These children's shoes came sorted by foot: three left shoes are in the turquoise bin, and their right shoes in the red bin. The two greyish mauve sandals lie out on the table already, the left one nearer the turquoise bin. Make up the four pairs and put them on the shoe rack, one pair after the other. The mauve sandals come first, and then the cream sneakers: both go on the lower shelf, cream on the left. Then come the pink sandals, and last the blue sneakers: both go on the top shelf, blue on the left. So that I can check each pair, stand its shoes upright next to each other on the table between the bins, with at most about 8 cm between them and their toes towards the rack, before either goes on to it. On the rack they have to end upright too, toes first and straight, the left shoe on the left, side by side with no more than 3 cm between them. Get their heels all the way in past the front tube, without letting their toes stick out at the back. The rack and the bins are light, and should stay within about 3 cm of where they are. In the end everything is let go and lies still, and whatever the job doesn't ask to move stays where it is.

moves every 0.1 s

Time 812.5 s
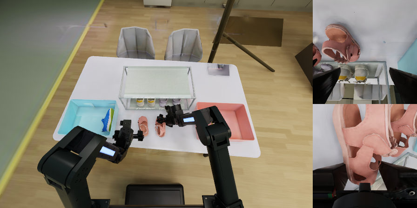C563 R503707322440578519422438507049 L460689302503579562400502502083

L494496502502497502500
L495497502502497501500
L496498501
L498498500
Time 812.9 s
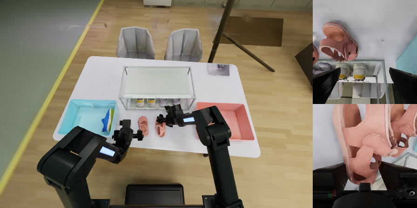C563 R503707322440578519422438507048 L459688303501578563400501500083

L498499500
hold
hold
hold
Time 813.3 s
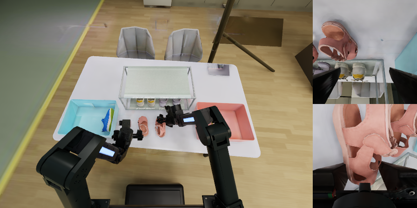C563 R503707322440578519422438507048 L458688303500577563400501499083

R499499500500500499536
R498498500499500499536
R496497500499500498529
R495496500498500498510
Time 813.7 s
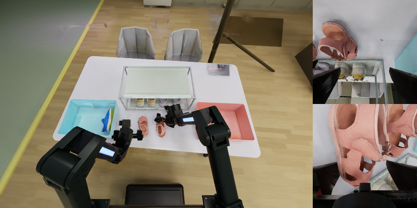C563 R503707322441579518421439508082 L458688303500577563400501499083

R502496499
R508495499
R518493499
R524491499501499499500
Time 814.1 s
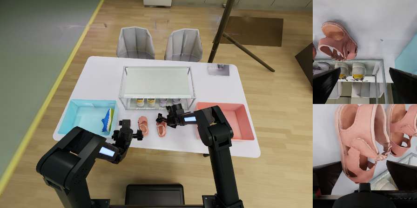C563 R507707321443580516420441510083 L458688303500577563400501499083

R523481498502499493500
R519471497503499486500
R508470484510499474500
R501476469514500466500
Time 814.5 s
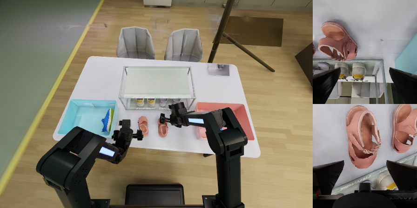C563 R513697316462590522408460505083 L458688303500577563400501499083

R493490454521501465500
R493498452527503468500
R496500465525504476500
R497495481521504485500
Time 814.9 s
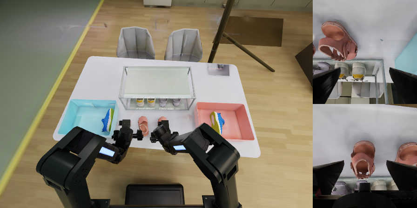C563 R509697297495589545400496497083 L458688303500577563400501499083

R500493497514504494500
R504496502507504498500
R501497504503502500500
R501498503
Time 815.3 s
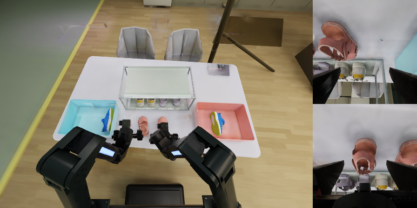C563 R509697297499585552400499499083 L458688303500577563400501499083

R502498502
R502498502
R501498501
hold
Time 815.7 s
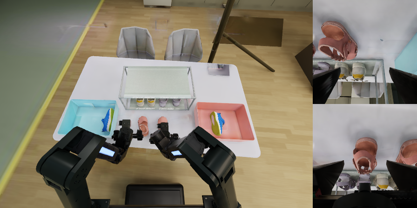C563 R509696297500585553400500500083 L458688303500577563400501499083

hold
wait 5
R500506502
R501513504502499500500
R502524511506499500500
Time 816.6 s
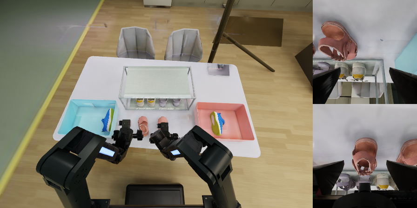C563 R509699298500584555400499500083 L458688303500577563400501499083

R502530518509499499500
R501527521510499500500
R499522521509499500500
R499516516507499500500
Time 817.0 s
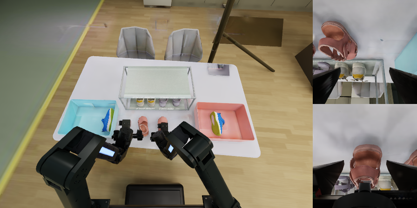C563 R510708304500578563400499500083 L458688303500577563400501499083

R500513511504499500500
R501507505
R501504502
R501503499
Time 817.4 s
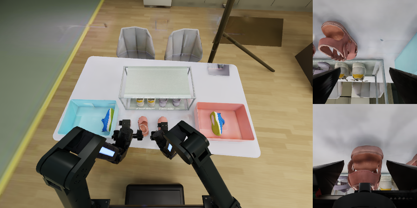C563 R510711307499575566400499500083 L458688303500577563400501499083

R501503499
R501503498
R501503498
R501503499
R501502499
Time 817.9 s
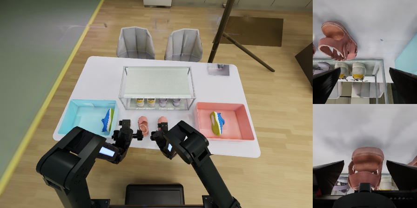C563 R510711307500575566400500500083 L458688303500577563400501499083

hold
hold
hold
R499500500500500500460
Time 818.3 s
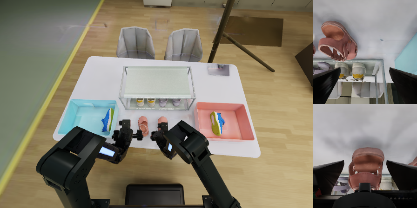C563 R510711307499576566400500499076 L458688303500577563400501499083

R499500500500500500460
R499500499500500500460
R500500499500500500460
R500500499500500500460
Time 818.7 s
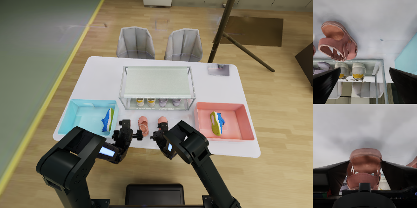C563 R510712307499576565400500499060 L458688303500577563400501499083

R499499500500500500460
R500490501
R501481501501501500490
R504460505504503500490 L503502498
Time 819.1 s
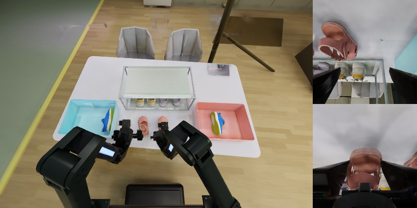C563 R510707307499576565400500499059 L458688303500577563400501499083

R506443509506506500490 L506504496
R511430514509508499490 L520515486499501500500
R514427514510508497490 L533524477
R517428520509507496490 L541531473501501500500
